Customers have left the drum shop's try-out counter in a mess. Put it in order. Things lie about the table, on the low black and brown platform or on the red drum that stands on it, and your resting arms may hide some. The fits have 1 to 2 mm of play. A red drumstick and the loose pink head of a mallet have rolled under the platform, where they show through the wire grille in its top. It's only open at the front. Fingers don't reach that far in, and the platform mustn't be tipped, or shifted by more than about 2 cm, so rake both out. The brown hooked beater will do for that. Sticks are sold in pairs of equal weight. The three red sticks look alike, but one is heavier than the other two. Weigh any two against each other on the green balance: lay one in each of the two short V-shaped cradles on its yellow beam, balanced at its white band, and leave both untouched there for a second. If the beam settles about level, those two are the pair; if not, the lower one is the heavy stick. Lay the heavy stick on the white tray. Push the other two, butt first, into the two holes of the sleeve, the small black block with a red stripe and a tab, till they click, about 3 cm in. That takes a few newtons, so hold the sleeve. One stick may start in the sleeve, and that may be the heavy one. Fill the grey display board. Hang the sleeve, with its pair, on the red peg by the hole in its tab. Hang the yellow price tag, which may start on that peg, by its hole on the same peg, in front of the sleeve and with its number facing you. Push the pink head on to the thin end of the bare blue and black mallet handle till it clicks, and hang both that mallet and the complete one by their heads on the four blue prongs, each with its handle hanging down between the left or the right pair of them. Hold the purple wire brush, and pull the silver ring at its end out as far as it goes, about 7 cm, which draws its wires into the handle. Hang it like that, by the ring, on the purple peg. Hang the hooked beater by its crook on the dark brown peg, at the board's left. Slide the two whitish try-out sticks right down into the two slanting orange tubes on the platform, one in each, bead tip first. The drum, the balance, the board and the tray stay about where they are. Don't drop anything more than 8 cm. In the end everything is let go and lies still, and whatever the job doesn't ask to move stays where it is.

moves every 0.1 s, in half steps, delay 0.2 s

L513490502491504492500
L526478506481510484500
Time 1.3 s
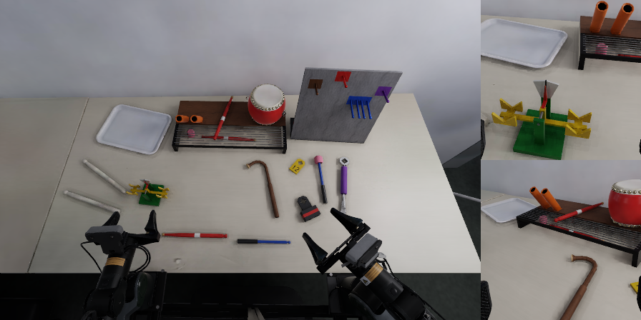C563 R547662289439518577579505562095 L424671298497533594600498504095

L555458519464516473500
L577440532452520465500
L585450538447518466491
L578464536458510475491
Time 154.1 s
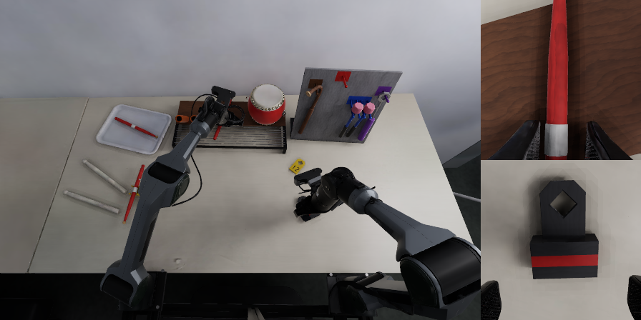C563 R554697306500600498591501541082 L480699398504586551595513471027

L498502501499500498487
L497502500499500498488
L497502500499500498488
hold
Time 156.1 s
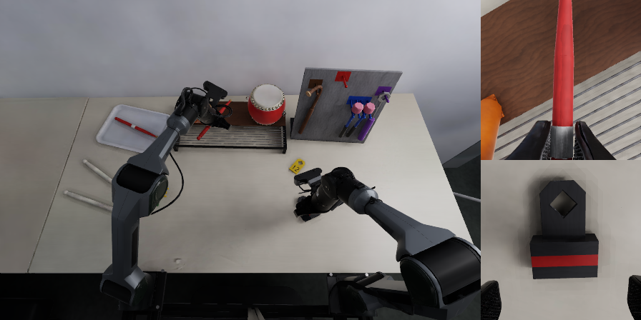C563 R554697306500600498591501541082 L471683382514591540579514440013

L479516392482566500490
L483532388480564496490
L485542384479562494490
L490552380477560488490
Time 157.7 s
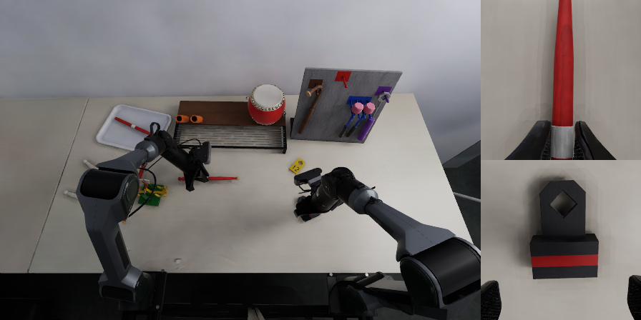C563 R554697306500600498591501541082 L467708337549586487501484401013

L510506494
L510502494
L510502494
L511502491
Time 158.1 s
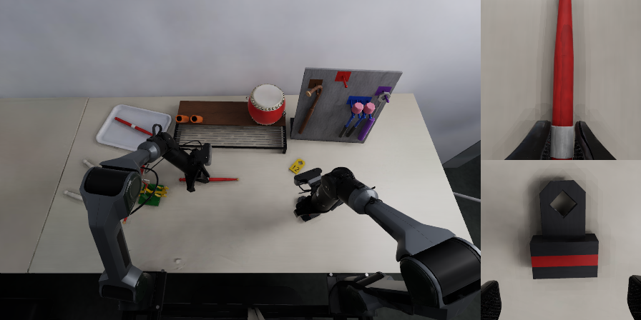C563 R554697306500600498591501541082 L467709337549586487501485401013

L511502491
L512502492497502497515
L511502491497502497515
L511502491496502498512
L509502489496504498500
L508502488496504498500
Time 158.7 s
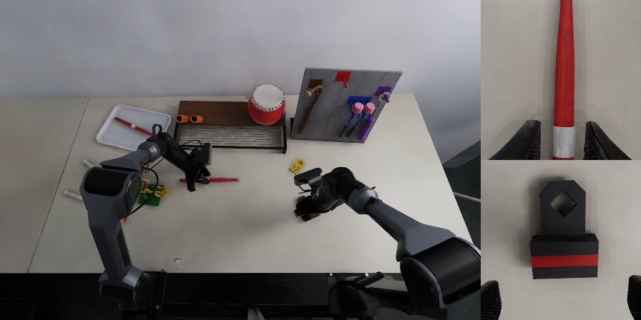C563 R554697306500600498591501541082 L468709338549586488501486401027

L508502488496504498500
L508502488496504498500
L508502488494504500500
L508502488494502500500
L508502488494502500500
L508502488496504498500
L508502488496504498500
L508502488496504498500
L508502488494502500500
L508502488494502500500
L508502488494502500500
L508502488496504498500
L508502488496504498500
L507502489
L507502489
L507502489
L505502490
L503502492
L503500495
hold
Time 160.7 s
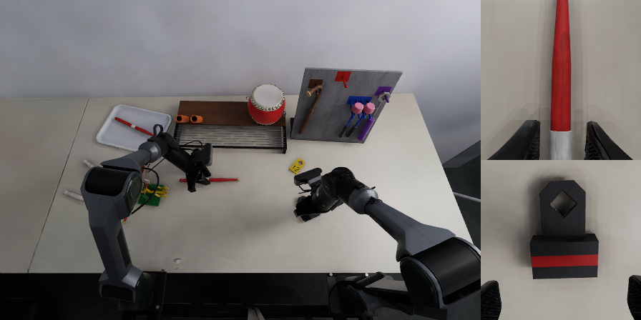C563 R554697306500600498591501541082 L468709337549586487500485401027

hold
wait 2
R501528502
R501556502
R501570502
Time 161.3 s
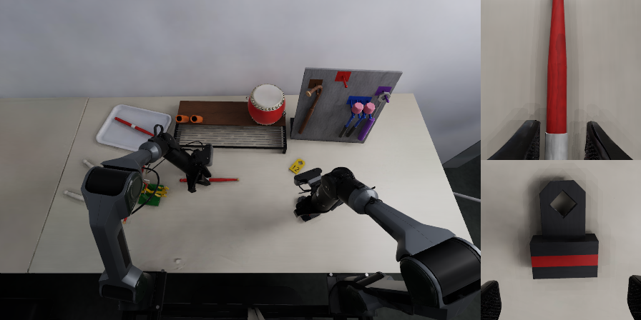C563 R554697306500600497591501541082 L469709337549586486500484401027

R501570502
R500558503
R500550503
R498532501
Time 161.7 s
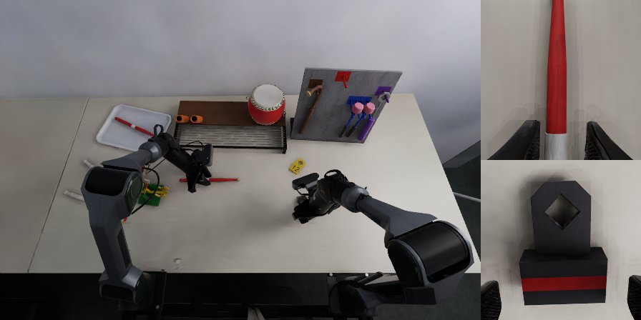C563 R555708306501600496591501541082 L469709337549586486500484401027

R500518500
R502508499503500500460
R502506499501500502460
R502504496500500500460
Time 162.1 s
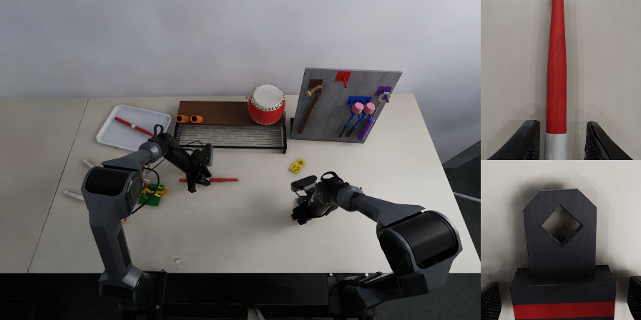C563 R555712306500600497591501541068 L469709337549586486500484401027

R500504497500500500460
R500504497500500500460
R500504497500500500460
R500490497 L496490501
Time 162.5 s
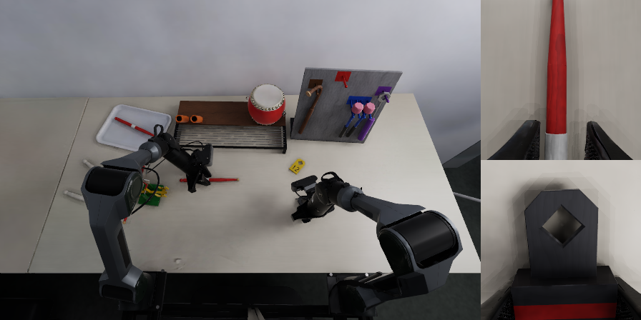C563 R555712306500600497591501540056 L469709337550586486500484401027

R500476497 L491478502
R494450500500500503490 L478462490
R488428502501500504490 L466446482
R464420513499504517490 L451444458
R440424519496508527490 L438450437
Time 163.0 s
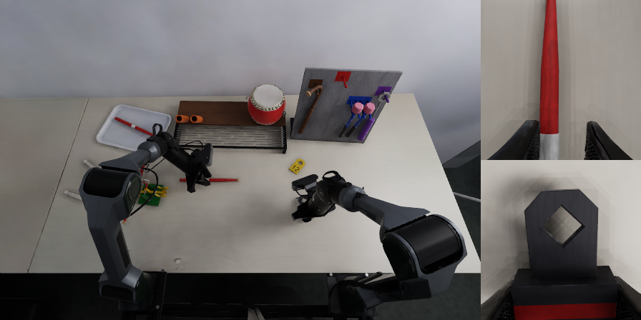C563 R555706307500600497591501540056 L468705335550585485498484401027

R412428530492512541490 L432458445497488505500
R395432537492516549490 L428462464497480505500
R385432540490516553490 L419464503497460508500
R382438537489516554490 L411468531495444510500
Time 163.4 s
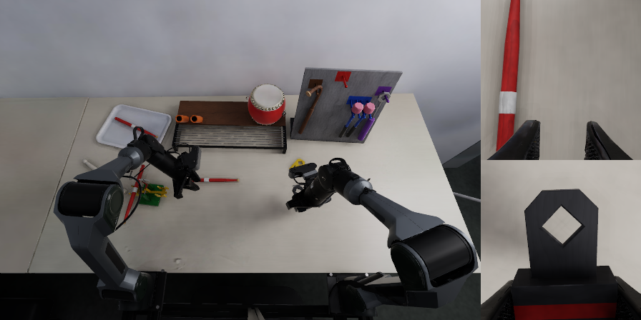C563 R543695312482598496592518534056 L459696327550585487503483401027

R381438539486516554490 L403468546493434511505
R382438540486516554490 L398468553493430511505
R383436542487516556490 L393464557495428510506
R383434542489516554490 L389462555497426508500
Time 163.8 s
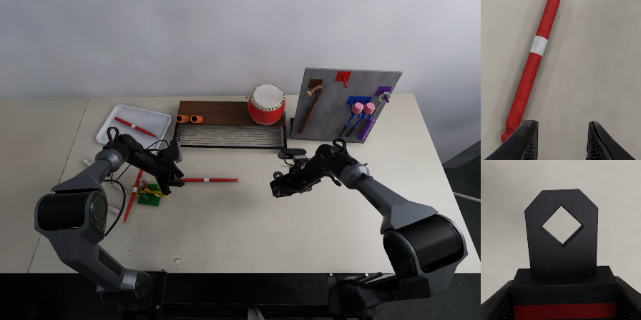C563 R524685320454589493586546523056 L445692332549587499535479409031

R382432543490516556490 L386462548498426507506
R380430541490516556490 L382460543498426507500
R379428540490514556490 L381466533497426505500
R378428541490514556490 L382472525495426504500
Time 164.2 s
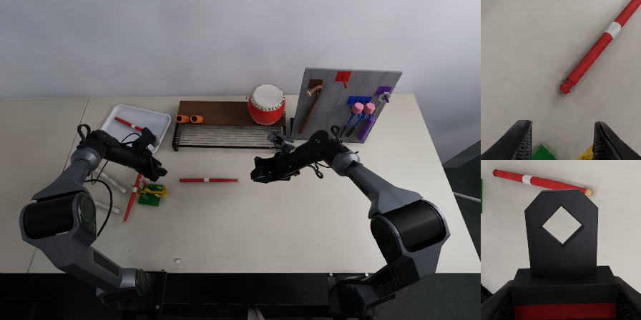C563 R506676328430571495570570510056 L429686339544589514568477431038

R396436536492512549490 L389494505488428502500
R414444529494510542490 L397512490483430499500
R440458522498508528490 L416524482480442496500
R456468516498506520490 L435532476482452494500
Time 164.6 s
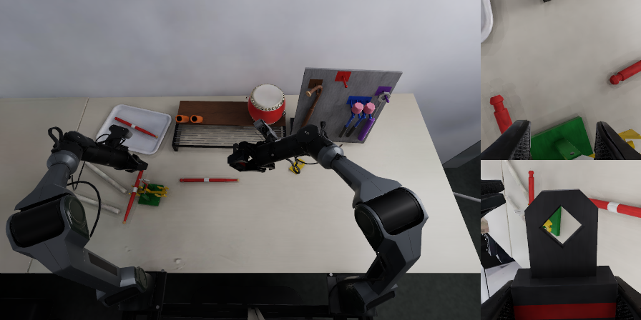C563 R489667334413550497550587500056 L413684341538590523589472464038

R475480511502504512490 L456532477483468496500
R487486506504502507490 L468526480487476498500
R493490504 L477516491493486501500
R494492502 L480510496498492504500
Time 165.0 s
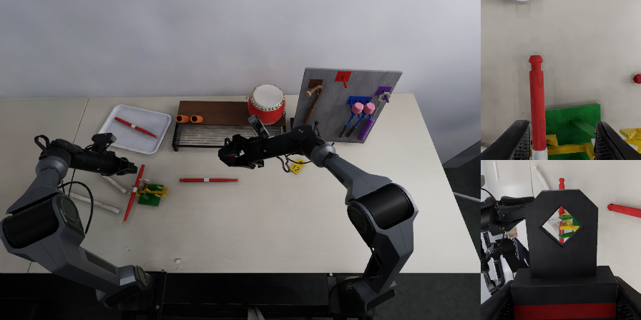C563 R485664336410544498544590498056 L406688337537590522593465485038

R494492502 L483508499501494504500
R494492502 L484506500501496504500
R494492502 L484506500501496504500
R494492502 L483504501501496504500
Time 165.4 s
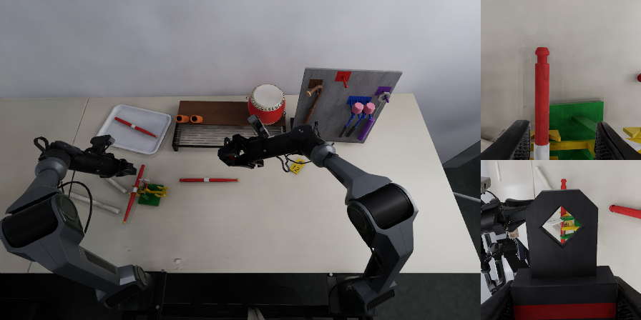C563 R485664336410543498543590498056 L406689336537590521593465488038

R494492502 L483504501501496504500
R494494502 L483504501501496504500
R496494501 L484504503501496504500
R497496500 L484504503501496504500
L486504502
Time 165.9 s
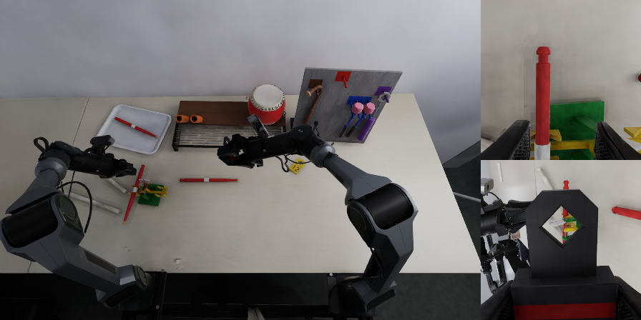C563 R484664336409542499542591499056 L406689336537590521593465488038

L487504500
L488504502
L490502501
L490502501
L490502501
L490502501
L490502501
L490502501
L493502501
hold
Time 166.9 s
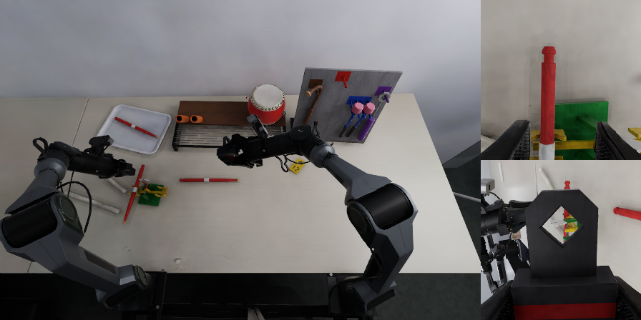C563 R484664336409542499542591499056 L404689336536591522593466488038

hold
hold
L504524505
L509546508498500501500
L515562508
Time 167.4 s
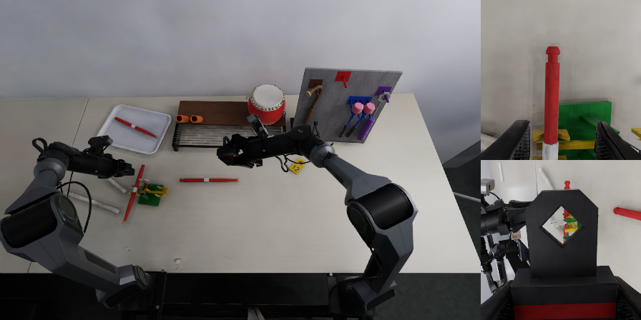C563 R484664336409542499542591499056 L404690337535591522594466489038

L521564509497502500500
L523554512
L523544512
L519534510
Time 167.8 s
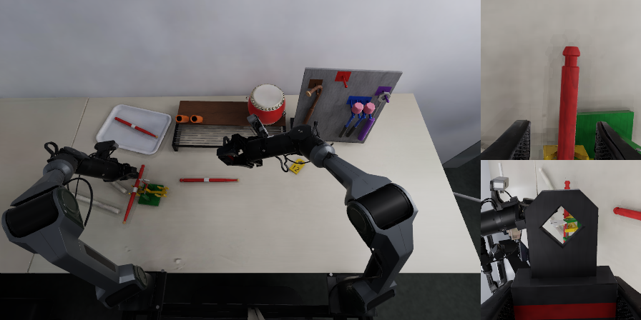C563 R484664336409542499542591499056 L404700338533592521594468491038

L519530507
L515518505
L514510504
L513502502502502499462
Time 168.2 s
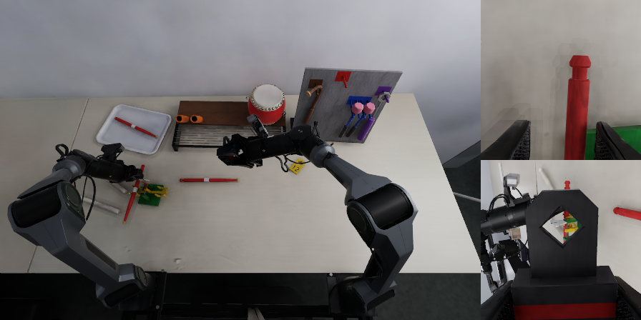C563 R484664336409542499542591499056 L405706339533592521594468491038

L511500501500504497462
L511500501500504497477
L508502501502502499489
L507500502502502499489
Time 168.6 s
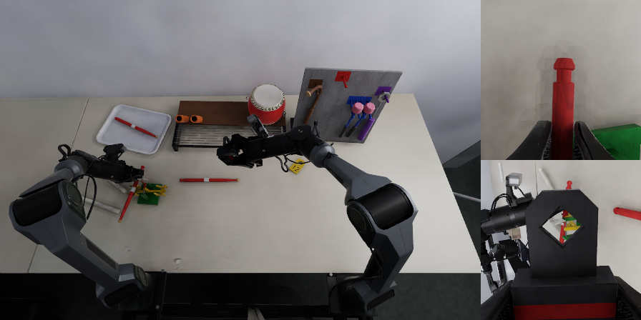C563 R484664336409542499542591499056 L406706339534592521594467490012

L506500500502502499489
L507496499
L507490502
L507482502
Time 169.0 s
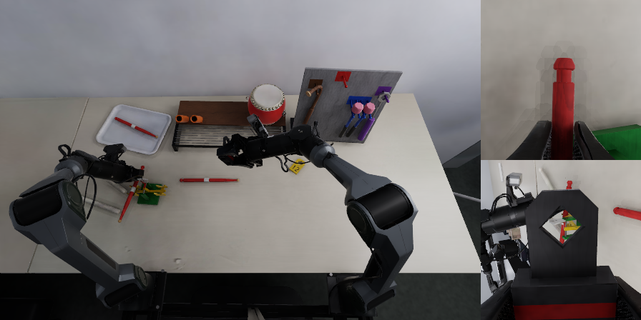C563 R484664336409542499542591499056 L406706339534592521594467489012

L507474502
L507466502
L507460502
L507444499
L507430499
L520406496507502499490
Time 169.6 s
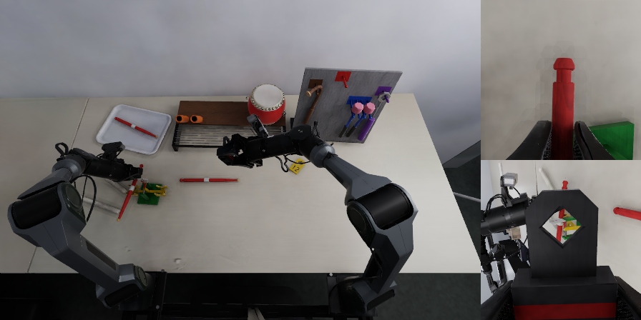C563 R484664336409542499542591499056 L406701339534592521594467490012

L533390493513500500490
L554380483521502500490
L569380473527502501490
L587390460530504498490
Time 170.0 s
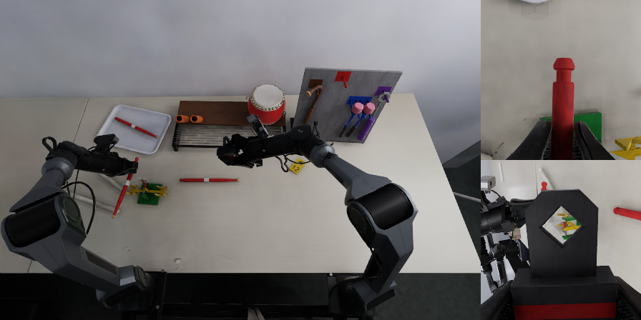C563 R484664336409542499542591499056 L409685339532590528595470488012

L594396456532504494490
L604410456531504487490
L607424459527504482490
L614440461523506475490
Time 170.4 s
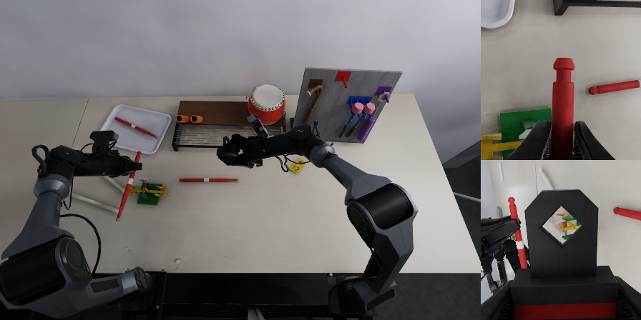C563 R484664336409542499542591499056 L422668332533584543594472481012

L616452464518508472490
L619464467511508464490
L622472470506508461490
L623482472496508456490
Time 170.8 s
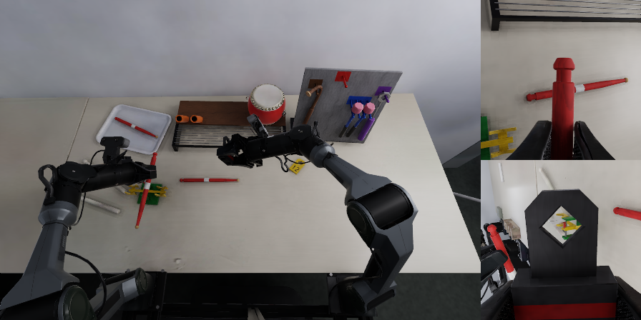C563 R484664336409542499542591499056 L440660326546574549589462474012

L625490475491506452490
L630500474480506449490
L631506472473504447490
L632516467460502447490
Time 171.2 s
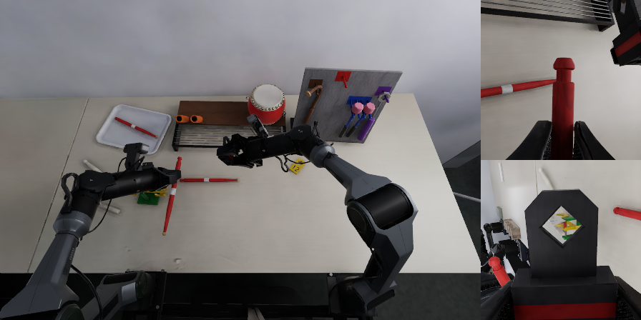C563 R484664336409542499542591499056 L460659321565563543576441473012

L631524462453500448490
L613526467455498457490
L597524472460498466490
L566516494476498478490
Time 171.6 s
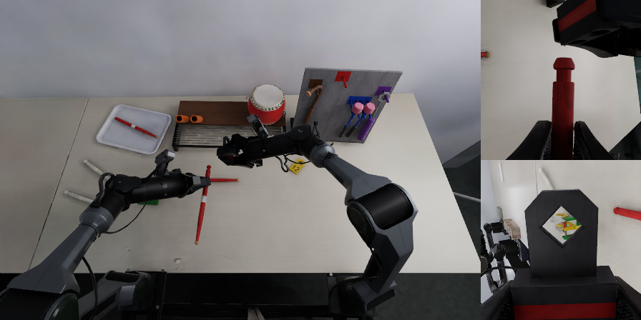C563 R484664336409542499542591499056 L480664316580552530557418489012

L545512509487498488490
L524504516495498494490
L517496520
L513490518
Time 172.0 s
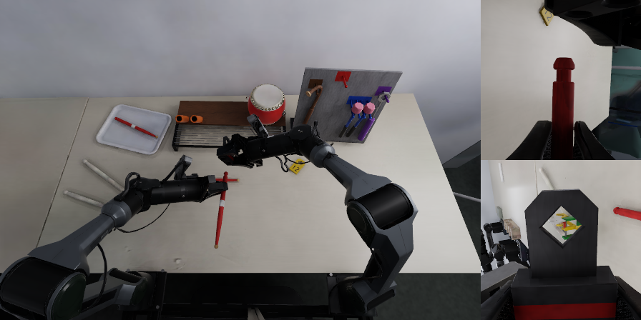C563 R484664336409542499542591499056 L488668316583549525550414501012

L512490514
L509490508
L508490506
L507490505
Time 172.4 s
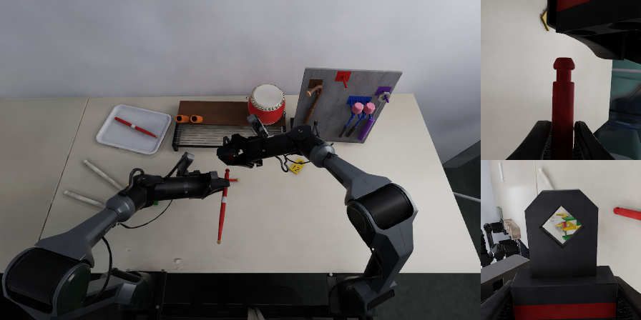C563 R484664336409542499542591499056 L488668318583549526551414501012

L507490502
L507490502
L507488502
L508488501
